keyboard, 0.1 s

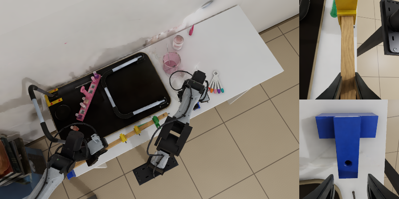R 178 1188 297, 0 100 -1, 32 -1 -95, 44. L -203 1136 77, 63 75 20, 49 -18 -86, 16. Camera 1249, 0 97 26, 100 0 0

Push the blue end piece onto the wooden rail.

R> f3 x1 L> x16
